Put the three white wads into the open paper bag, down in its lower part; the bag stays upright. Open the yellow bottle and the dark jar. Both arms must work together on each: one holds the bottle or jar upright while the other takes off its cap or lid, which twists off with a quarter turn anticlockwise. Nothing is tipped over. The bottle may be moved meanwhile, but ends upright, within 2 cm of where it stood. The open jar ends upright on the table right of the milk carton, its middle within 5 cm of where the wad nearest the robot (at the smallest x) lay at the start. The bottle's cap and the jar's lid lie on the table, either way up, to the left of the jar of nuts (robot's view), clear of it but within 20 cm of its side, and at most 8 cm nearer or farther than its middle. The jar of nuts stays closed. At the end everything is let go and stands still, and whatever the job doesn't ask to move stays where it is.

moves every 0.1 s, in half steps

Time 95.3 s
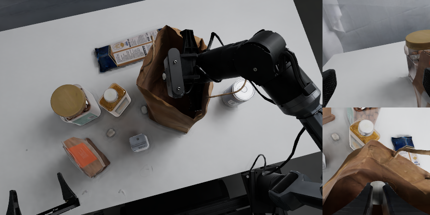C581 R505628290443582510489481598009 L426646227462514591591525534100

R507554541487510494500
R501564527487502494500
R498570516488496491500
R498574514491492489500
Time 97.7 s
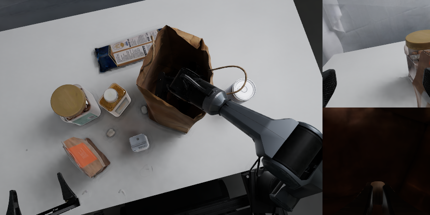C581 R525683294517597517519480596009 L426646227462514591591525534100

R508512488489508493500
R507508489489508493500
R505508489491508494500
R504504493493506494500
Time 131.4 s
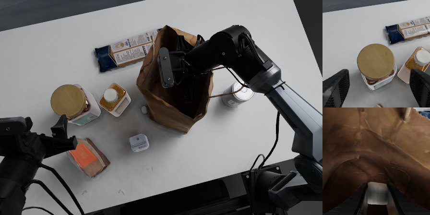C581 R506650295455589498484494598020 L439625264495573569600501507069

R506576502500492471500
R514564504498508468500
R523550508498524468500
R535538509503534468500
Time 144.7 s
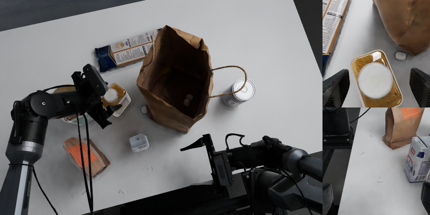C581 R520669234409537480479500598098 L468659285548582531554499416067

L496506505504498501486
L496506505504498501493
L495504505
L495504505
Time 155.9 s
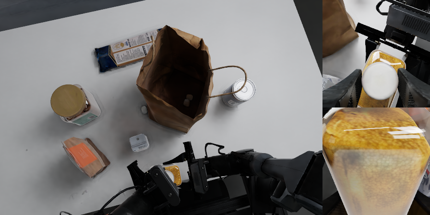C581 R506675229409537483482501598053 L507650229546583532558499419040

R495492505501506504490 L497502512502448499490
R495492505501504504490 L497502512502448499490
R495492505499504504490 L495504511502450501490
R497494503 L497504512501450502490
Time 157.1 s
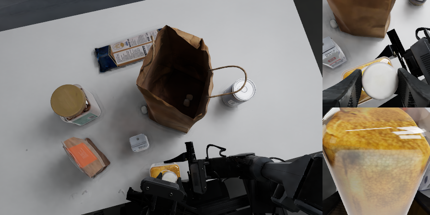C581 R507677230409539489488502599053 L508646230520582554597492476040

R494482498500500508490 L483504510504498516490
R494484498500500508490 L485506508504498516490
R494484498500500508490 L483506508504498518490
R494486498500500508490 L483502508504498518490
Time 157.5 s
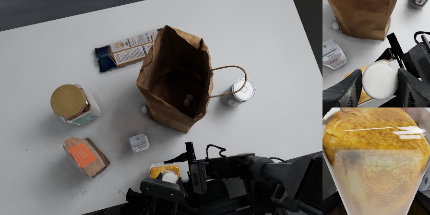C581 R507676230409539488488501599053 L508643230520581554597492477040

R494486498500500508490 L483502508502500517490
R496484499500500508490 L486502506502500515490
R496484499500500508490 L486506506502500515490
R496486499500500508490 L483512508502498515490
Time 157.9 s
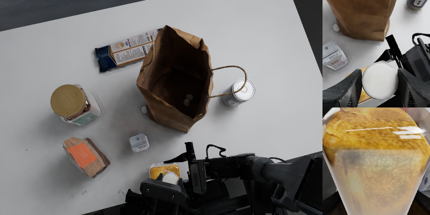C581 R507676230409539489488501599053 L508641230520582554597492476040

R496484499500500508490 L483516508502498515490
R494484498498500508490 L483518508502498515490
R494484498498500508490 L483518508502498515490
R494484498498500508490 L483518508502498515490
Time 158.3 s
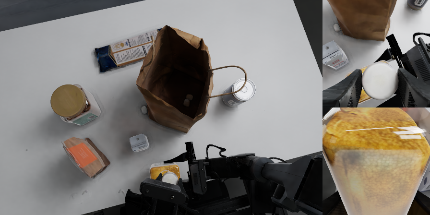C581 R507676230409539489488501599053 L508641230520582554597493476040

R494484498498500508490 L487516509503498513490
R494484498498500508490 L492514508503500511490
R496486499498500508490 L495510505502500507490
R494484498498500508490 L495506503
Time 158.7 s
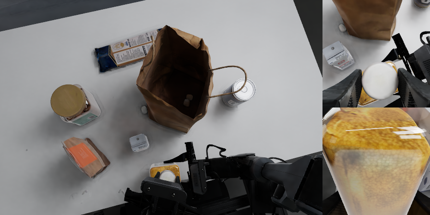C581 R507676230409539489488501599053 L506642231515582555597498477040

R494484498498500508490 L498504501
R494484498498500508490
R496486499500498508490
R496486499500498508490
R494486498500498508490
R494486498500500508490 L487494517502494501490
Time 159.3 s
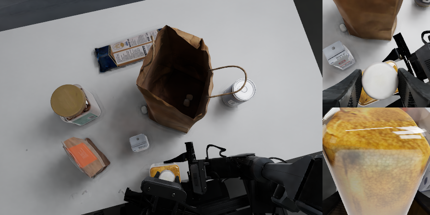C581 R507676230409539489488501599053 L506643231514582555597499477040

R494484498500500508490 L474486534504488499490
R494484498500500508490 L459480551504480499490
R494486498500500508490 L451476559505476497490
R494484498500500508490 L444476559505476497490
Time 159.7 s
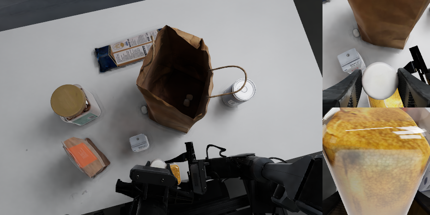C581 R507676230409539489488501599053 L501642238508582557599500485040

R494484498500500508490 L441476558505476497490
R496484499498500508490 L437478555504474499490
R494484498498500508490 L435478555505474497490
R494484498498500508490 L434482552505474497490
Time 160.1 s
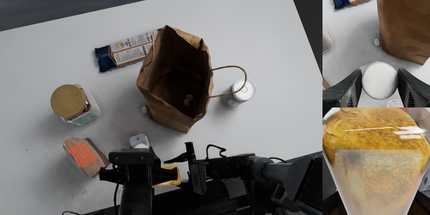C581 R507676230409539489488501599053 L490641247498581559600502500040

R494484498498500508490 L432484550502474499490
R494484498500500508490 L431486548502474499490
R494484498500500508490 L431486548502474499490
R494484498500500508490 L430492545502476499490
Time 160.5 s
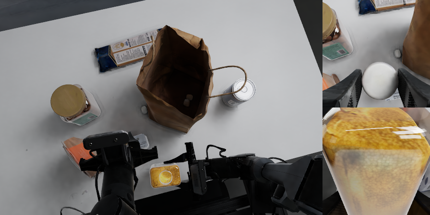C581 R507676229409539489488501599053 L476640256487581558598503518040

R496484501498500508490 L432496544502476499490
R496484501498500508490 L432496544504476499490
R496486501500500508490 L436496545504478499490
R494486500500500508490 L434496544507478498490
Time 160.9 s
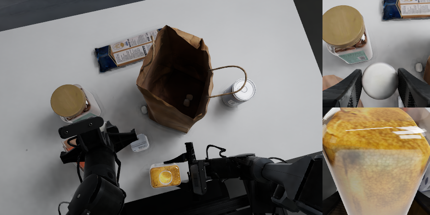C581 R507676229409539489488501599053 L464641261477581554595506531040

R494484500500500508490 L434494544507478498490
R494484498498498508490 L432496544509478498490
R494484498498498508490 L432496544509480498490
R494484500500500508490 L431498541509480498490
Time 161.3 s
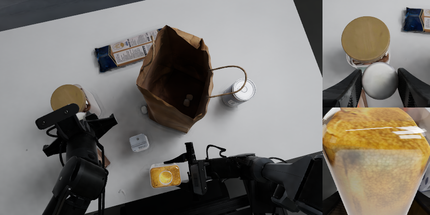C581 R507676229409539488488501599053 L450643267468580551588506546040

R494484500500500508490 L429498541509480498490
R494484500500500508490 L429498541509480498490
R494484500500500508490 L429500541511482499490
R494484500500500508490 L429502539511482499490
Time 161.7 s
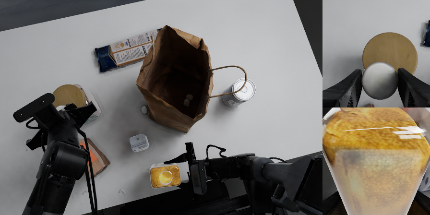C581 R507676229409539488488501599053 L439644271462579547582506556040

R494484500500500508490 L428504536511482499490
R494484500500500508490 L428506536511482499490
R494484500498500508490 L426508536511482499490
R494486500498500508490 L428512534511482497490
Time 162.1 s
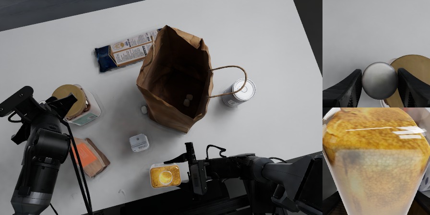C581 R507676229409539488488501599053 L424648275455578543575507566040

R494486500500500508490 L429516532514482495490
R494484498500500508490 L431522531514482495490
R494484498500500508490 L433528532512482495490
R494484498498500508490 L436536528510484494490
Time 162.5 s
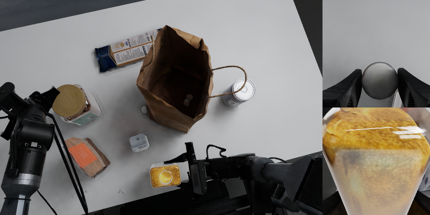C581 R507676229409539489488501599053 L413653278452578540568505573040

R494484498498500508490 L439542525510486494490
R494486498498500508490 L442544523512486495490
R494486498500500508490 L445550520510486494490
R494484498500500508490 L452558516508488494490
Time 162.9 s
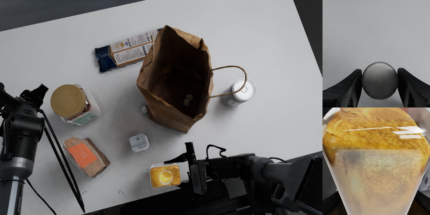C581 R507676229409539489488501599053 L403662280450578537562502579040

R494484498500500508490 L457562513506490493490
R494484498498500508490 L466568509506492493490
R494484498498500508490 L471572507504494493490
R494484498500500508490 L480574505504496493490
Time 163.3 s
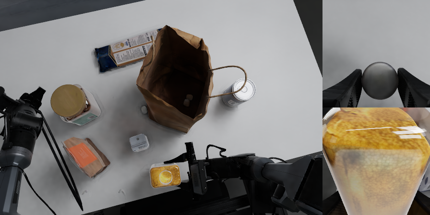C581 R507676229409539489488501599053 L396674280450580534557502582040

R494484498500500508490 L485570502502496492490
R494484498500500508490 L493546504504498495490
R494484498498500508490 L497540503504498495490
R494486498498498508490 L499536504504498495490
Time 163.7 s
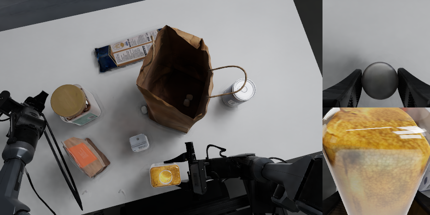C581 R507676230409539489488501599053 L394685279451581531556502583040

R494486498500498508490 L499530504504498495490
R494484498500498508490 L499528504504498495490
R495484496500498508490 L501524504505498497490
R494486498498500508490 L501520504505498497490
